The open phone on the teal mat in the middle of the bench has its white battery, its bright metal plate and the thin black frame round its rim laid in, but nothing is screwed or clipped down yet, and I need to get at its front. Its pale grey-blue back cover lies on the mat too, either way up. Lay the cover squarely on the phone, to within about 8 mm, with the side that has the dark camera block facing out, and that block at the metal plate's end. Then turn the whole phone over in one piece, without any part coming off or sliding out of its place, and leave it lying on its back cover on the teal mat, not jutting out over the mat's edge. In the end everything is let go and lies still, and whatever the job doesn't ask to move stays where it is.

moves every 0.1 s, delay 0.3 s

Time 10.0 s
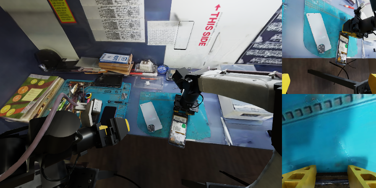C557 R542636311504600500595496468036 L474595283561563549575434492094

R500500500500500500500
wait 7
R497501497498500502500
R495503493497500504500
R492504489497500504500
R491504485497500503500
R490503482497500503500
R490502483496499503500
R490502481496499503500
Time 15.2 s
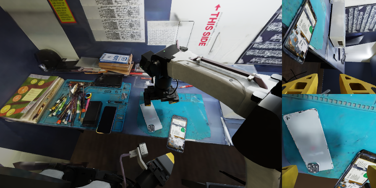C557 R512615313501600500600499509082 L519620263573520566522403505025

R481495507503490502500 L505515500504481494492
R493495507503495502500 L506512501503480491492
R496495508503498501500 L508515498503481492500
R497495508503499501500 L502510500502486494500
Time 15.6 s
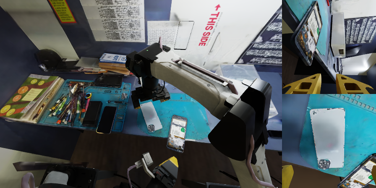C557 R503614312502600498597498525093 L522626262562512578515401504014

R498495509503499501500 L501506501502487494491
R499497507 L502506500502488495491
R500499505 L504508498502490496500
R501500503 L502507498501491496500
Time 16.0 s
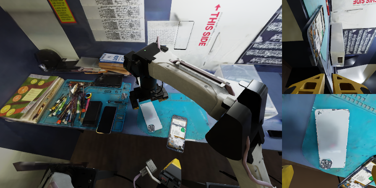C557 R501613312502600499596499527093 L525631261550506586508400502004

R501500502 L502507499501491497500
R501499502 L502507499501492497500
R501499501 L503507498501492497500
R502500501 L502508498501493498500
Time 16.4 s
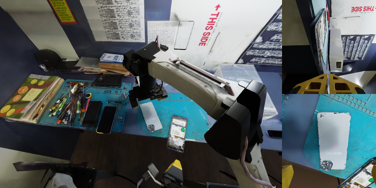C557 R501613313501600500596499529093 L527633260543503590503400502000

R502500501 L501504499501495498500
L500502500500496498500
L499502500501497499500
hold
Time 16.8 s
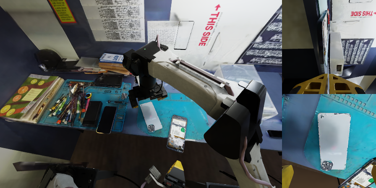C557 R501612314501600500596499529093 L528635259538501592501400501000

hold
L500502500501498503500
hold
L501498499
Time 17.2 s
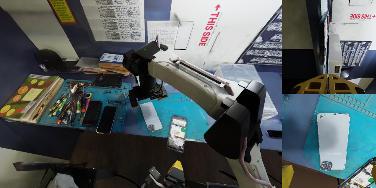C557 R501612314501600500596499529093 L528636260537501593498400501000

L502494499498500495500
L502494499499500496500
L502495500
L501496500
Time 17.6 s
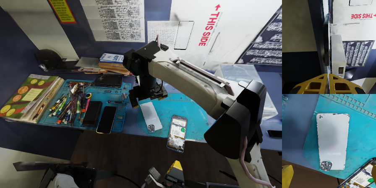C557 R501612314501600500596499528093 L527637260536501593502400500000

hold
hold
hold
hold
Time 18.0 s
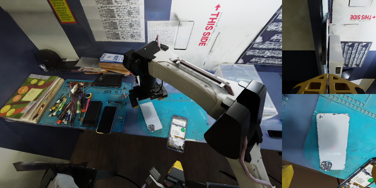C557 R501612314501600500596499528093 L528636259535500593499400501000

R502515501 L499500504500499500514
R503530502500501501500 L497502509499498500505
R506532499 L497503510
R507528496 L496502512498497498500
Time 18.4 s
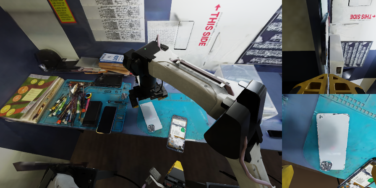C557 R501613314501600500596499528093 L528636259535500593500400500002

R503524498 L496500514498497496505
R503523497 L496499516498496495505
R502512496 L496500514498497496505
R502510496 L495501514498497498505
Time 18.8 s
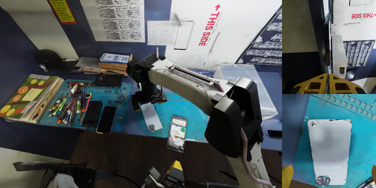C557 R502625315502600499596499527093 L527638260535501594504400500000

R501510498 L495502514498497498505
R501512497 L495501515498497496505
R502510497 L496501514498497496505
R501510496 L496501511499498498505
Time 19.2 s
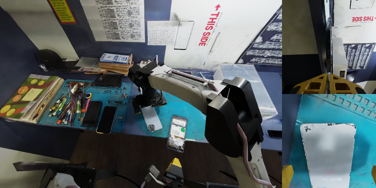C557 R502631315501600500596499527093 L526638262533501594504400500001

R501510496 L496502509
R500511495 L496502508
R500512494 L496503508
R500513494 L496503508
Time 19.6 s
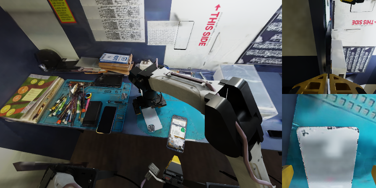C557 R502634315501600500596499527093 L526638264531501595500400501001

R500511494 L497503507
R500509494 L498502504
R500508494 L499502501
R500508494
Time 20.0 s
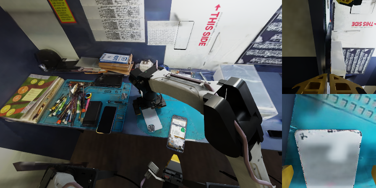C557 R502635315500600501596499527093 L526638266530501595500400502001

R500508494
R500507494
R499504496
R499504496
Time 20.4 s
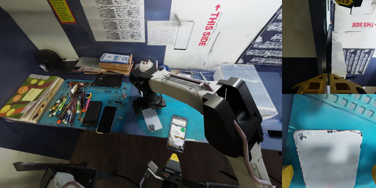C557 R502636315500600501596499527093 L525638266530502595500400502001

R500504497
R500504497 L501501503
R500504497 L501501506499500500500
R500504497 L501503509
R501504497 L501503507
R500504497 L502503506
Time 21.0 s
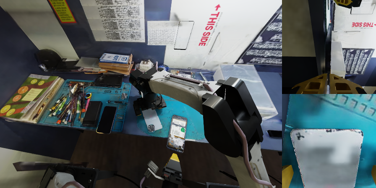C557 R503636314501600500596499527093 L526638267530502595499400502001

R500504497 L502503507499500501500
R500504497 L501505507
R500504497 L501504505
R501504497 L501502502
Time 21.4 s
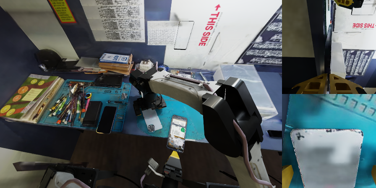C557 R503637314501600500596499527093 L526638269530503595498400503001

R500504497 L501502501
R500504497 L501502501
R500504497 L501502501
R501504497
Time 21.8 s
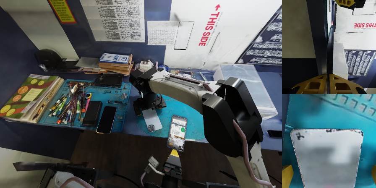C557 R503637314501600500596499527093 L526639270530503595501400503001

R501503497
R500504497
R500504497499499499495 L501501502
R500504497499499499495 L501500503
R500503498499499500492 L501500503
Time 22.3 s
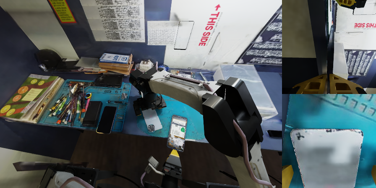C557 R503637314501600500596499527093 L526639270530504595500400504001

R500503497499499500492
R500504497499499500492
R500504497499499500492
R500503497499499500492
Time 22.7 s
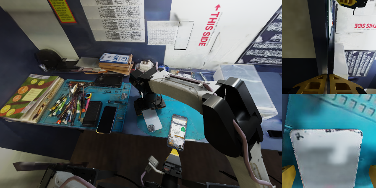C557 R503637315501600501596499527085 L526639271530504595500400504002

R501503497499499499492
R501503497499499499492
R501503497499499499492
R500503497499500499492
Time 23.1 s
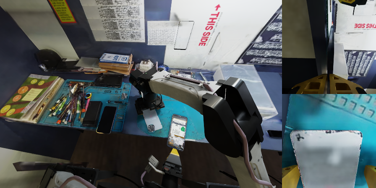C557 R503637315501600501596499527074 L526639271530504595500400504002

R500503497499500499492
R500503497499500500495
R500503497499500500495
R497489501500500501506 L501500495500501500500
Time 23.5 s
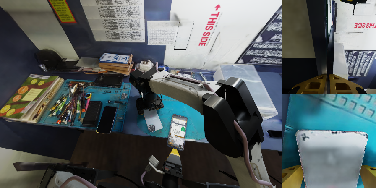C557 R503637315501600501596499527067 L526639271530504595500400504002

R494475505502500502500 L501499490
R490465509504500504500 L502499488501502500500
R496457506505504505500 L502497486501502498513
R505454498504507504500 L501497484502502500513
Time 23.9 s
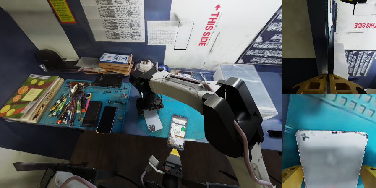C557 R503636314502600500596498527066 L526639271530504595501400504002

R507457496504507504500 L500499485502502502507
R514460491505512504500 L499499486502501502515
R521468485504516504500 L499498486502501501515
R526475483503518503500 L499498486502501500507
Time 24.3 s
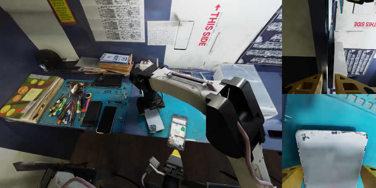C557 R505632313503600498597497526066 L527639269531503595499400503014

R528477485504520503500 L499498485502501501514
R530477485504522504500 L499499485502501503514
R528478486505521504500 L499498485502500502507
R527477487505522504500 L500498485501501501515
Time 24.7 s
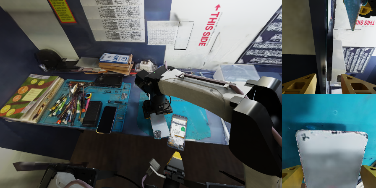C557 R512629304505600496599496515066 L528638267532502595498400503032

R525477488505521504500 L499498485501501501514
R523477490506520504500 L499498486501501500507
R513479497506515504500 L499496488
R510480499506513504500 L499497490
